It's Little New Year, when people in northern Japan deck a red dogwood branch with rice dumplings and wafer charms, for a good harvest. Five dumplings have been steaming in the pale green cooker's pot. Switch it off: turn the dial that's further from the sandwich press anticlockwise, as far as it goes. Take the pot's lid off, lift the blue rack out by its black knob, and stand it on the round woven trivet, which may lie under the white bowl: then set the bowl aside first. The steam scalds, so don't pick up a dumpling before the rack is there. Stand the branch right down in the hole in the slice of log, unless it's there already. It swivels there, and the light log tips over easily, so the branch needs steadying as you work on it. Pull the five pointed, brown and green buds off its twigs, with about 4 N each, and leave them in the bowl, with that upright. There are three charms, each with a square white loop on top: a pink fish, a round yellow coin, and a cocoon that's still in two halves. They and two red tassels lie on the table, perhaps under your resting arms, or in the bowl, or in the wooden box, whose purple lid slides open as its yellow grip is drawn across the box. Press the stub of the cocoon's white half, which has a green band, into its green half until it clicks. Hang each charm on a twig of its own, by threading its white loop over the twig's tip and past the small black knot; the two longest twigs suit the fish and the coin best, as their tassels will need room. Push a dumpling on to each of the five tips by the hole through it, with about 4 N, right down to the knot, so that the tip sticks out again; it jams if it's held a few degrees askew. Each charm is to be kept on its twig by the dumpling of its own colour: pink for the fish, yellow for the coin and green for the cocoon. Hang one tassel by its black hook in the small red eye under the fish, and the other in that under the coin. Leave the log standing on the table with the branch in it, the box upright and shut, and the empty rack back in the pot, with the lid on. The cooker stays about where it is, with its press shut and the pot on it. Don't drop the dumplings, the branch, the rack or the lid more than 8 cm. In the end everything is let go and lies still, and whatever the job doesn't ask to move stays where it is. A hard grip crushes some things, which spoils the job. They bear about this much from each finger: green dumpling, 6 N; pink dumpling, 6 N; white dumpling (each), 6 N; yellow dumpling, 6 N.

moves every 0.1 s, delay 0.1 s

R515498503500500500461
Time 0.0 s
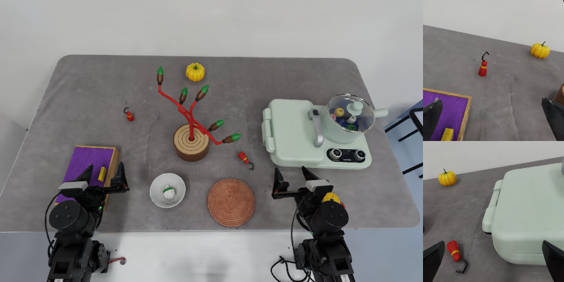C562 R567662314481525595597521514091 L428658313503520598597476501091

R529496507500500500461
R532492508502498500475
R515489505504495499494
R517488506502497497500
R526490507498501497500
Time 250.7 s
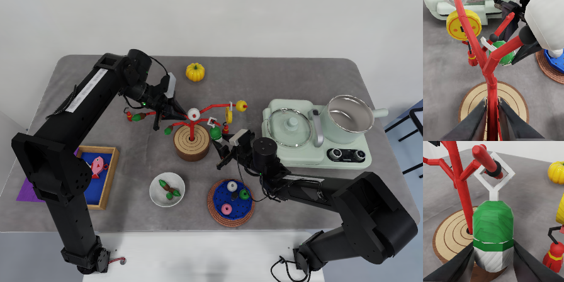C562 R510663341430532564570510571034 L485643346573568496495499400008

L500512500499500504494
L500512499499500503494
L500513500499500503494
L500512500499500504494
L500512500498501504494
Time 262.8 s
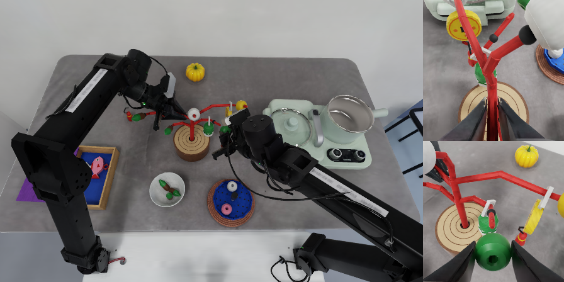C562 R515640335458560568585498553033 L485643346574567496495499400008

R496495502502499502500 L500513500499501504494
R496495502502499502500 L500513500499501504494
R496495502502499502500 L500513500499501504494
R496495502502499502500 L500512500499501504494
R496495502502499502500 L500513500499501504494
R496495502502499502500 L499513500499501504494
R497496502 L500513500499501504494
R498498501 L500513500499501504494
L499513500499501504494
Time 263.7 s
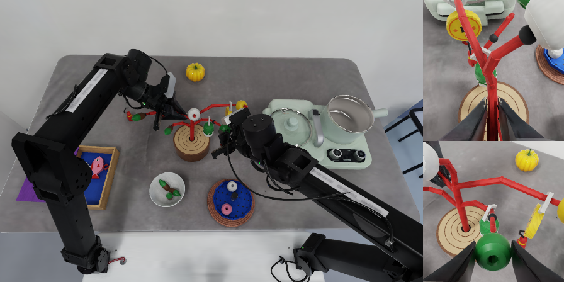C562 R515639335457558569584498554033 L485643346574567496495499400008

L500513500499501504494
R497501504501498501500 L500512500499501504494
R494503509501497502500 L500512500499501504494
R494505511 L499513500499500504494
R494505510 L499513500499500504494
R495504509 L500513500499500504494
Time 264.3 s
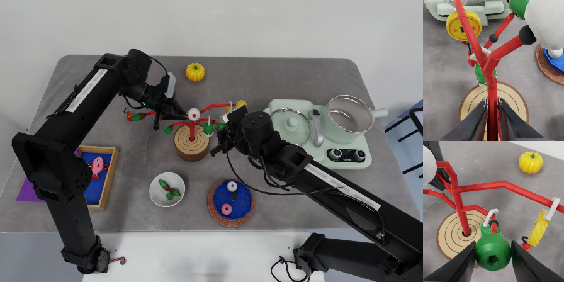C562 R513640338455557568583499555033 L485643346574567496495499400008

R494506508 L500512500499501504494
R494507508 L500512500499501504494
R494508508 L500513500499501504494
R495506507 L500513500499501504494
R495506506 L500513500499501504494
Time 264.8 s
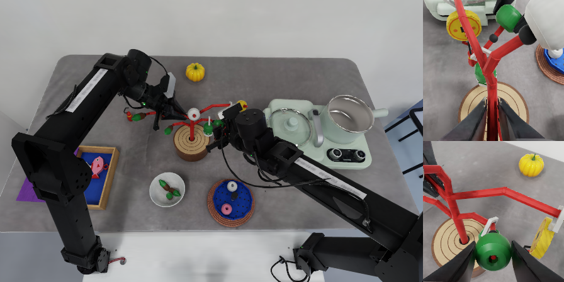C562 R510643342455557569583499555033 L485643346574567496495499400008

R496505505 L500513500499501504494
R496505505 L500513499499501504494
R496505505 L500512500499501504494
R496505505 L500513500499501504494
R497503503 L500513499499501504494
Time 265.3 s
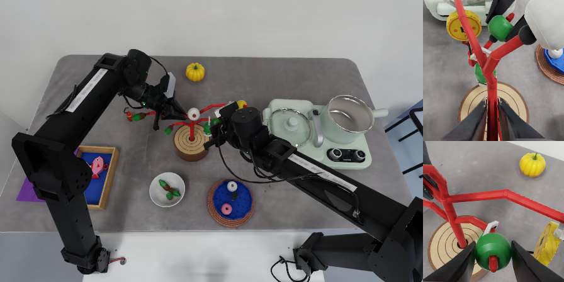C562 R509645344455557569583499555033 L485643346574567496495499400008

R497503502 L500513499499501504494
R497503501 L500513498499501504494
R497503501 L500513498499501504494
R497503501 L500513498499501505494
R497503501 L500513498499502505494
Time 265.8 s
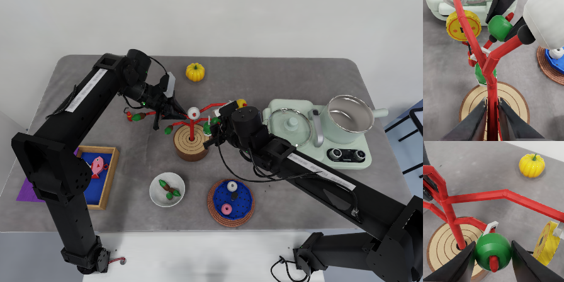C562 R509645345455557569584499555033 L485643347574567496496499400008

R498503500 L500513498499502504494
R498503500 L500513498499502504494
R497503500 L500513498499502504494
R497503500500499500514 L500504498499502504530
R498503500500499501514 L500495498499502504530
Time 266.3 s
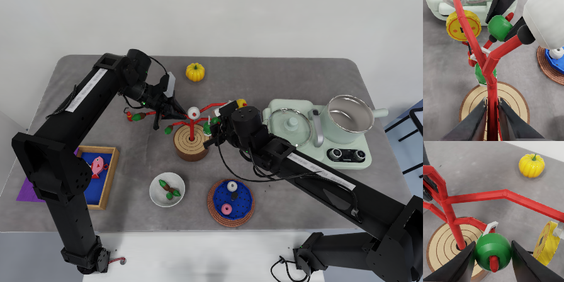C562 R509645345455557569584499555036 L485644347573568496496498400011

R499502500500499500508 L501494498499501503521
L500495499
R506493491 L494491500
R512485482 L489480501
R512479481498496497500 L484472500500497501500
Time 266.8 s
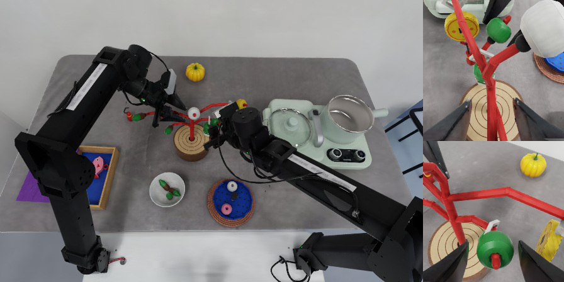C562 R509645344455557569583499556046 L485641346571570494495497400036

R509479484497492494500 L482469497499494501500
R501482495494480488500 L476471494500487502500
R494485505492470483500 L470473491500482502500
R491491507492464483500 L468479493501475502500
R491497502491462486500 L469487495501470501500
